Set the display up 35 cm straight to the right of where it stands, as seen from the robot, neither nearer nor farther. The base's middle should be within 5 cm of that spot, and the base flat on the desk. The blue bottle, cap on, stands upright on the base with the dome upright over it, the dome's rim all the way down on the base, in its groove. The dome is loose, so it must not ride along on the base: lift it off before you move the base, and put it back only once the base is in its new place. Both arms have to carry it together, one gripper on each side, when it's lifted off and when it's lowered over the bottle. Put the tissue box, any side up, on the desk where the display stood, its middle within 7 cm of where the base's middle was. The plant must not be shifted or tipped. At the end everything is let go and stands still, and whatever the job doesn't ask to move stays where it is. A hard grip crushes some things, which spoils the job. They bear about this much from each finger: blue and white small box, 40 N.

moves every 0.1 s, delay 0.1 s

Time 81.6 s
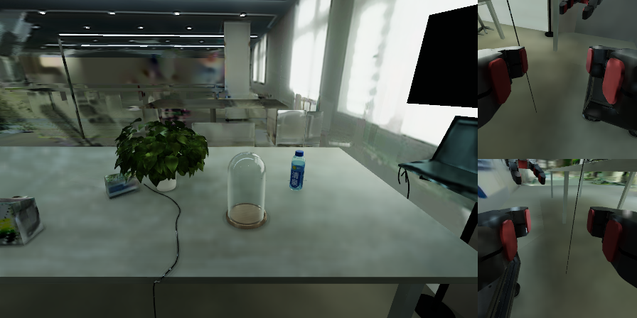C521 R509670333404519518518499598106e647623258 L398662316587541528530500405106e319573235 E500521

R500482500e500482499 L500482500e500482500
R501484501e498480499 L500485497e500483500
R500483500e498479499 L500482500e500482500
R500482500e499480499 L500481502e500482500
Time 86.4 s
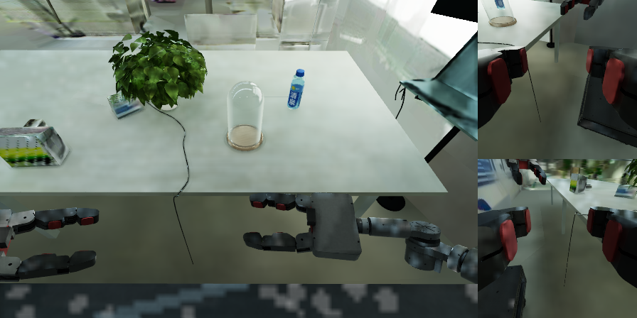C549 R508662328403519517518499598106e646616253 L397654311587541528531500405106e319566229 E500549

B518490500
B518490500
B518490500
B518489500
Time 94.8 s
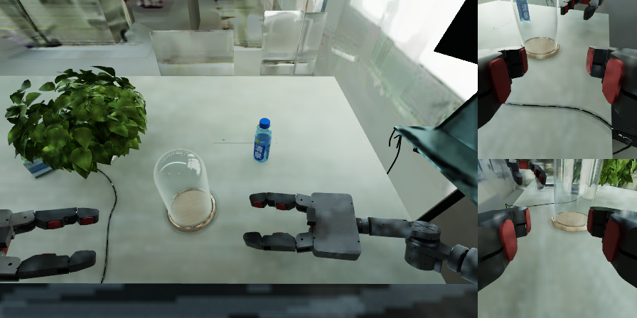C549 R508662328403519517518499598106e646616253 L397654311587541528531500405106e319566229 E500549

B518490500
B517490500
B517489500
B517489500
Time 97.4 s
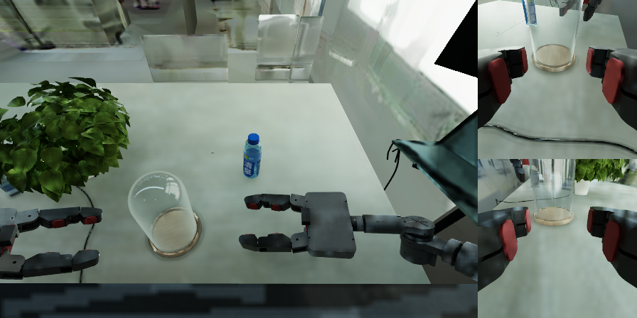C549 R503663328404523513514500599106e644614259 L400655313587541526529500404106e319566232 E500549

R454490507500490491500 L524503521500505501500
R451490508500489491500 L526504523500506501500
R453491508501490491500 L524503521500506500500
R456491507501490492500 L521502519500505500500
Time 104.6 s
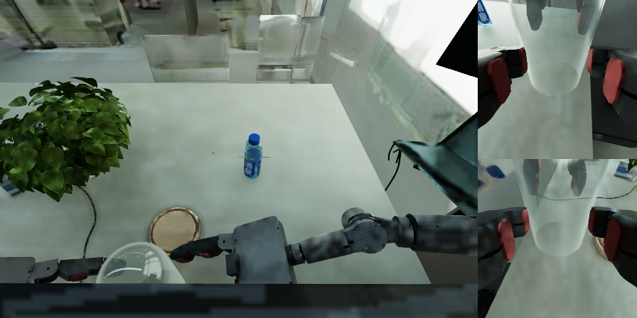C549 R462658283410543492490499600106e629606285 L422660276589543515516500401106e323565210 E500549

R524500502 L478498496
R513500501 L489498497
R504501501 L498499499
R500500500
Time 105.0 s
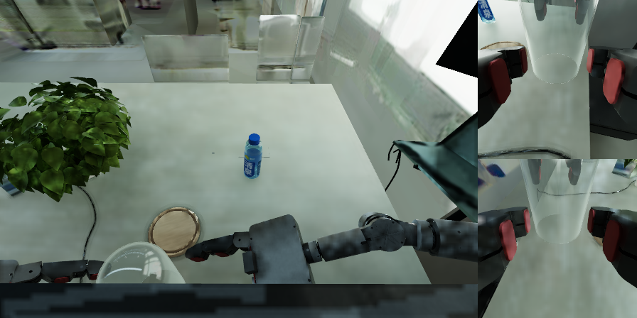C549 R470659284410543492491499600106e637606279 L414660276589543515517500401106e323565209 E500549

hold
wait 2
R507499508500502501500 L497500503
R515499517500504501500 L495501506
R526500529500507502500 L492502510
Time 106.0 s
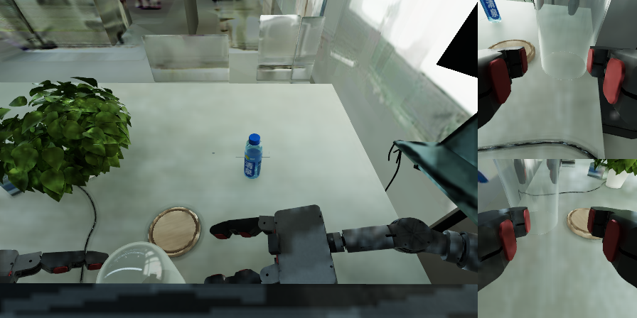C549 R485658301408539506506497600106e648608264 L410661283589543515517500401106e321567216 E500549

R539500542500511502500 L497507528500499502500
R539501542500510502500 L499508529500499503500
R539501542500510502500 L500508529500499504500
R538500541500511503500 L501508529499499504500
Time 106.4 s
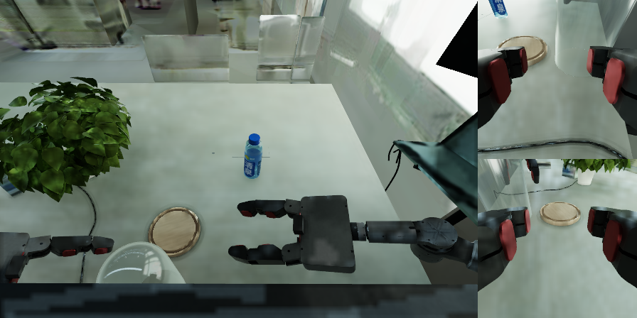C549 R501658319409536520521497598106e654608252 L408664294587546515517501401106e320568225 E500549

R538500541500511503500 L501508529499499503500
R538501542500511502500e504499486 L501509528500499503500
R538500542500510502500e503499489 L502509528500499503500
R538500542500510502500 L503510528499499504500
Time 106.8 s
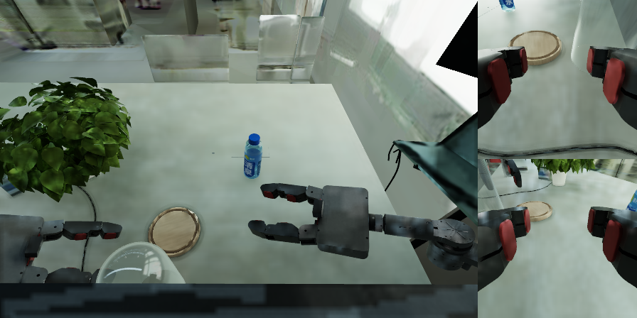C549 R517658337412533534536498593106e655609244 L409667306585550516518501402106e319567235 E500549

R538500543500511502500 L504511528499500504500
R532499546501511503500 L505512526500500503500
R526499549501510503500 L505512524500499503500
R514499551501509503500 L505510519499500503500
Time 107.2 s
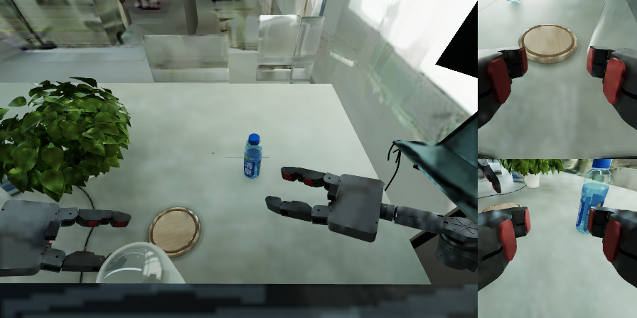C549 R532658356418530548550499587106e654611243 L411672317582554516519501402106e320567245 E500549

R504499552501508503500 L505509515
R497498540501506502500 L504507511500500502500
R494498528501503502500 L503505509
R496500514 L500503505
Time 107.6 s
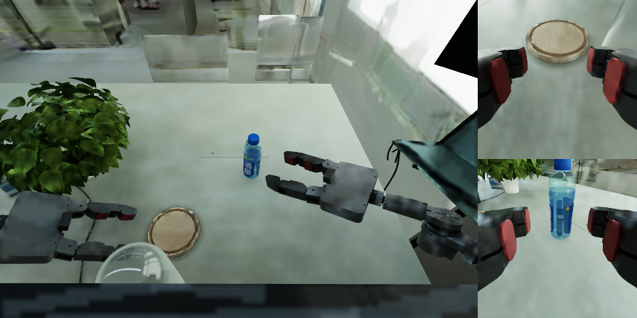C549 R534658374422526557559499581106e648616248 L413675323581557516519501402106e321566253 E500549

R498499504
hold
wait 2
R491501503 L508503501
R482501508500501499500 L515505502
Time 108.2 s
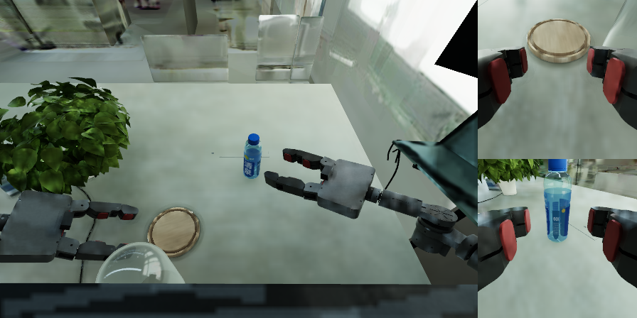C549 R533659377422525557559500581106e645617251 L413676324580557517519501402106e321566254 E500549

R470500514 L522508503
R465499520 L527511504499499500500
R464499521 L533509505499501500500
R468499521 L536506505499503501500
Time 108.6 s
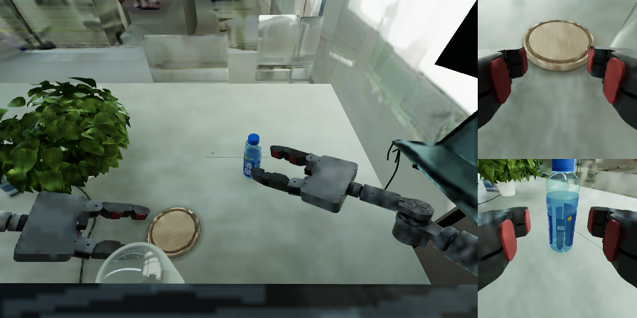C549 R521659383422526557559500580106e639619258 L423679326580557516519501402106e323567259 E500549

R474499518 L538503505500505500500
R480498514 L539502506500506500500
R490499508500500500460 L539501505500506500500
R497499502500500500460 L539500506500506500500
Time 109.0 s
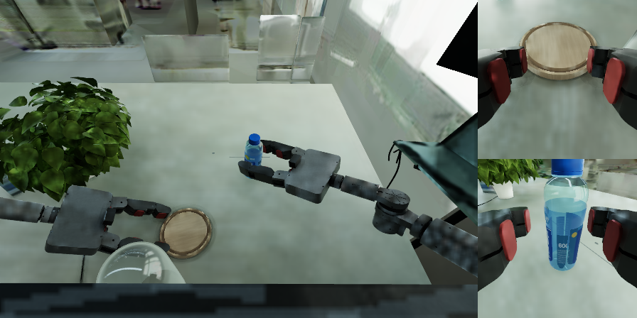C549 R511658390422526558560500580088e632620266 L439680327581557510512501401106e329568271 E500549

R499500499500500500460 L539501505500505500500e521498532
R500500500500500500460 L539501504500504500500
R499499500500500500460 L538501503
R499499500500500500460 L539500502
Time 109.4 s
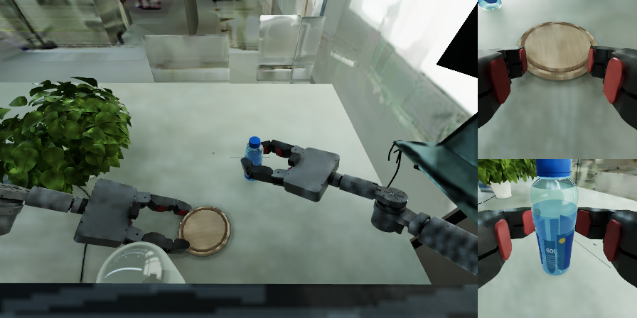C549 R512659390423526558560499580047e631620267 L455681330582558505505501400106e337568283 E500549

R500500500500500500465 L539501501
R500500500500500500467 L540501502
R500500500500500500467 L540501501
R500500500500500500467 L539501501
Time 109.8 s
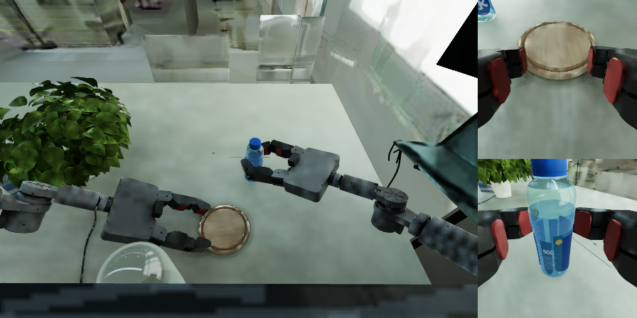C549 R512659390423526558560499580042e631620267 L472681331582558505505501400106e344570290 E500549

L538501501
L539500501
R501491498 L540501501
R502484496 L539501501
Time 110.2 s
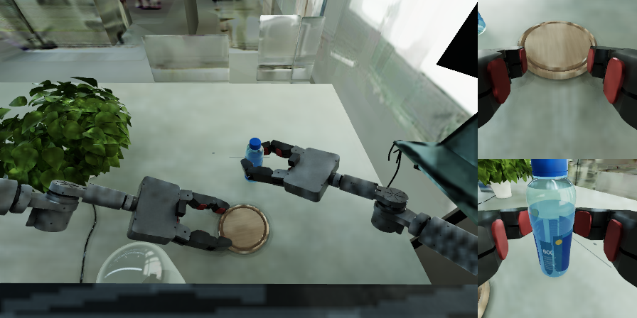C549 R511659390423526558560499580042e632619267 L488681331582558505505501400106e352573296 E500549

R506478488 L539501500
R512474482 L539501501e530506515
R518481469 L535501501e528505513
R522490460 L531501501
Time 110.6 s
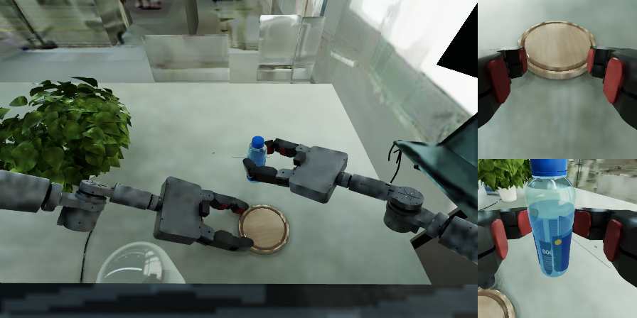C549 R514650383422526557559499581042e641615263 L505681331582557504505501400106e363577302 E500549

R522495463 L524501501
R519496467 L518501500
R514498475 L501497500
R511497482 L487493499
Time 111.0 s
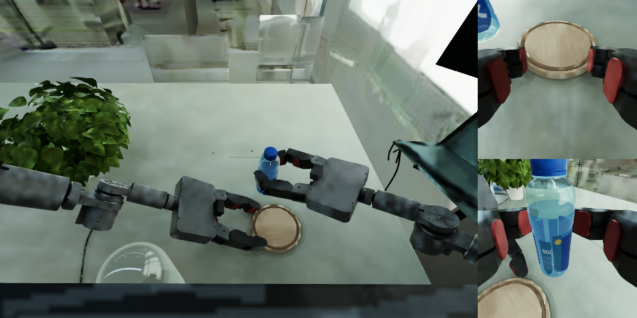C549 R522648368423527557559499581042e651612251 L514681331582557504505501400106e369578304 E500549

R506498491 L476488500
R502499498 L471485500
L475487500
L481490500
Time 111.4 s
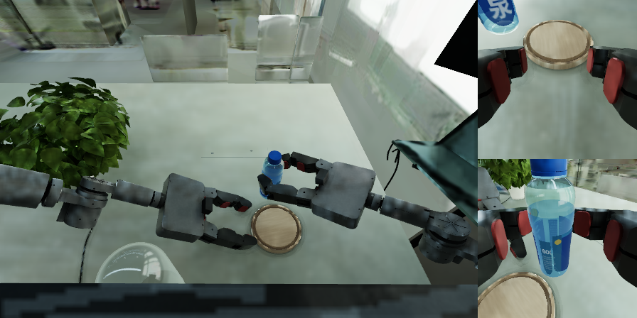C549 R524648364423527557559499580042e653611247 L504677331582558504505501400106e363573303 E500549

L491494500
L497497501
hold
hold
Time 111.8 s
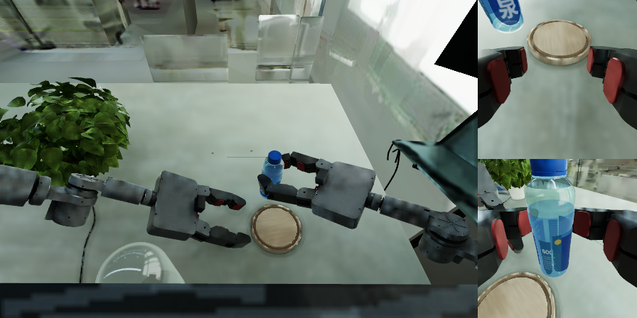C549 R524647364423527557559499580042e654611247 L500675332582558505505501400106e359570301 E500549

hold
R502500492500499500490 L491497499500501500500
R503501483500497500490 L482494499500501499500
R505501471500495500490 L469490500500501498500
R508501463500495500490 L459488499500500497500
R509501456500493500490 L453486499500500497500
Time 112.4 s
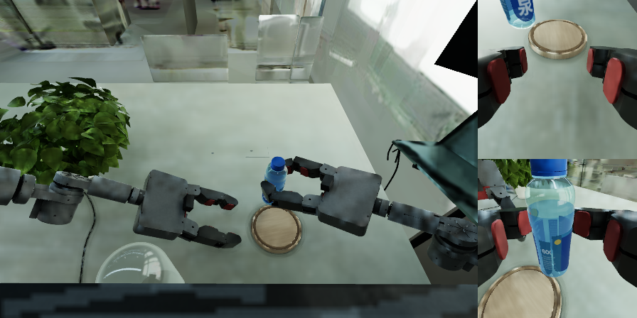C549 R526647356420527554556499583042e656610241 L491672331583556503504500400106e353567298 E500549

R510503450499492500490 L451485498500500497500
R509503454499493500490 L454485499500501497500
R509502460500494500490 L456486499500501497500
R506507474500496500490 L467489499
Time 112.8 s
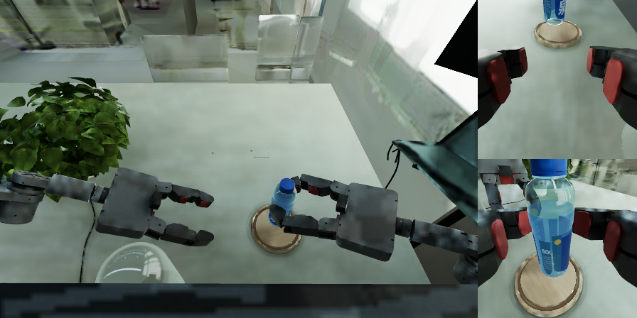C549 R530648338415527546547499588041e659606230 L472666330585552502503500400106e342562289 E500549

R502512486 L477492499500500498500
R501508495 L488496500
R500502498 L497498500
hold
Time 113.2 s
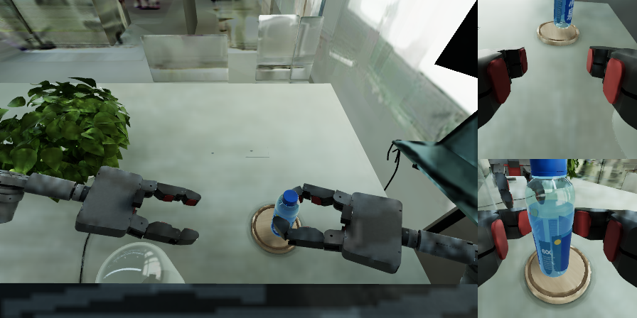C549 R531652332414527543545499589041e659606226 L463664330586550503503500400106e337561285 E500549

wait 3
R495502506
R491503513
R494507510
R498512504
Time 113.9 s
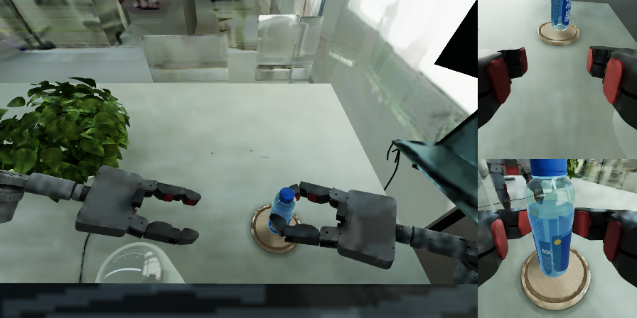C549 R529653335414527543545499589041e658607229 L463663330586550503503500400106e337561285 E500549

R499509500500500500540
R499501500500500500540
R500500500500500500540
R501501500500500500530
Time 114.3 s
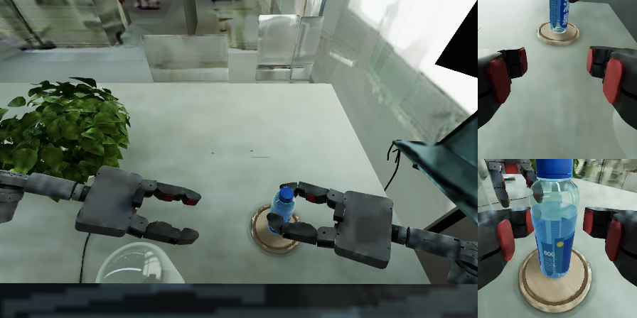C549 R528654335414526543544500590076e657609229 L463663330586550503503500400106e337561285 E500549

R501501500500500500540
R500501500500500500510
hold
hold
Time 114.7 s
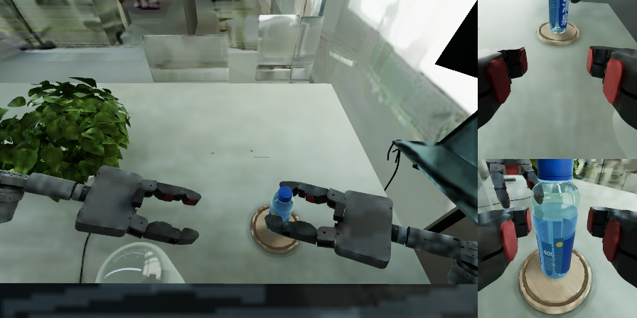C549 R528654335414526543544499590106e657609228 L463663330586550503503500400106e337561285 E500549

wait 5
R510499495 L494499499
R520499490 L488499499501500499500
R534501484 L480497498
R543501478 L475496497500500498500
R543502470499498500500 L469495496500500497500
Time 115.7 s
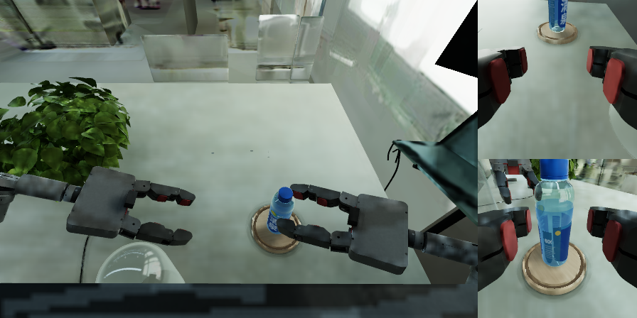C549 R538653331414526543544499590106e659605222 L457663329587549502502501400106e335561282 E500549

R537503462499497500500 L465495495
R525506453500494500500 L464495492500499498500
R514508447500492500500 L464495491500499497500
R506508445500491500500 L464496489501499498500
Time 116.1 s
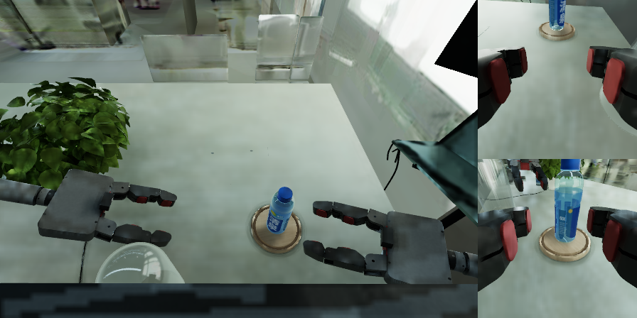C549 R552655314411526538539499592106e663597213 L443661327589546503504501400106e330562275 E500549

R503508444499491500500 L465496488501498498500
R484507454499490499500 L465497486
R465505464500489499500 L466497483500498499500
R452502479500490499500 L469497480500497499500
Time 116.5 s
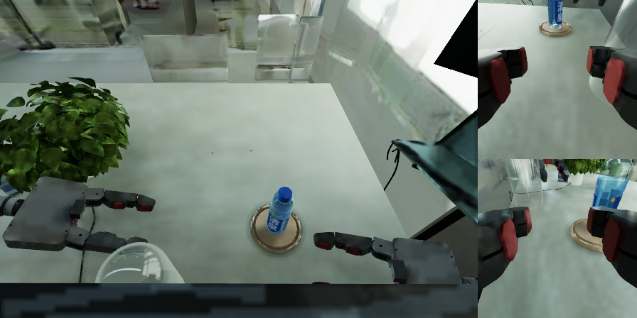C549 R548659292407527524525500597106e664593210 L428659321590544506506501400106e324563264 E500549

R447502491500492499500 L471498477
R445501496500492499500 L474498473500498499500
R444501496500492498500e492522537 L477498470
R445500497501492498500e490521540 L481499467
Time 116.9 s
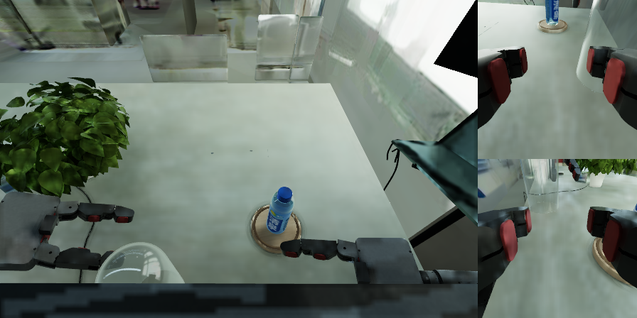C549 R526660288405528512513501599106e661601220 L416659311590543509509501400106e320566249 E500549

R445500497501492498500 L484499466500498500500
R445499496501492498500 L489499464e501512449
R444498495501492497500 L492500462
R444497495501493496500 L499500463
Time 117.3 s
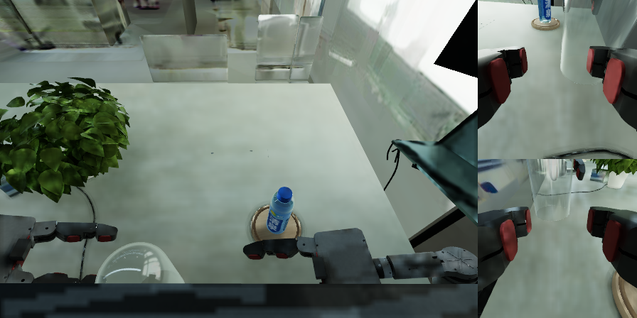C549 R502660286405532501501501600106e655610238 L410659297590543511511501401106e319570230 E500549

R444496495501494495500 L504500464
R447495495501494494500 L506500468
R449494495502494494500 L507500473
R461495496502496496500 L506500480
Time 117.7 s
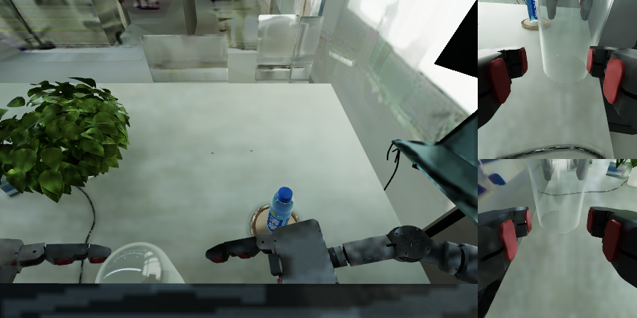C549 R480659284408539492493502600106e644613262 L412658283590542511511502401106e322571216 E500549

R472496497502497497500 L504501485
R486498499e488492521 L502501493
R497500499e497494509
hold
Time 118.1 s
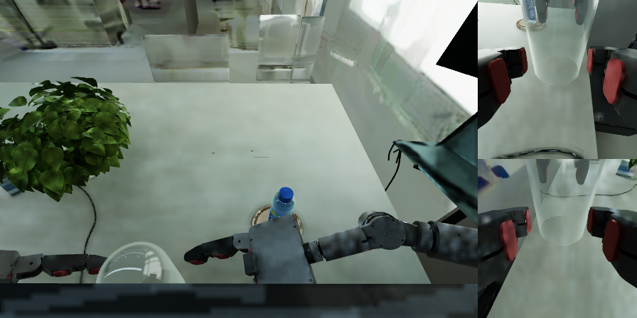C549 R470658282410543490488500599106e636610275 L413658278590542510511501401106e323571210 E500549

hold
hold
hold
R489500502 L509500502499499500500
R478500504 L519500503
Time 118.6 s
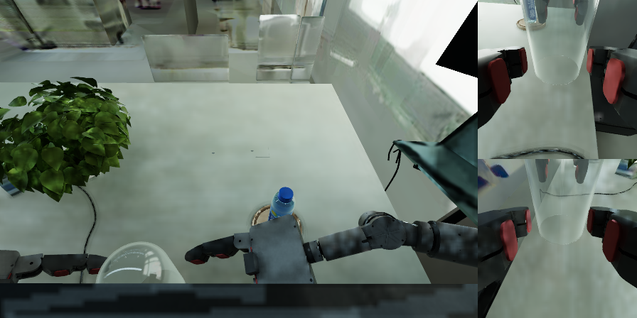C549 R469658283410543490489500599106e635610277 L414658278590542511511501401106e323571210 E500549

R475499502 L522501502
R476499500 L522501502
R484499499 L515500502
R492499499 L507500501
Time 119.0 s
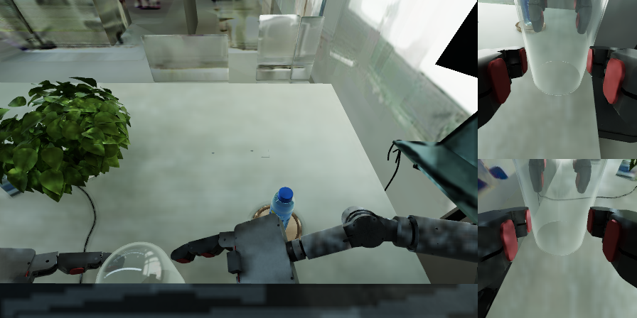C549 R460658283410542490489501599106e628610282 L423658279590542511512501401106e323571210 E500549

R495500499 L505500500
R495500500 L504500501
R495500499 L504500501
R496500499 L504500501
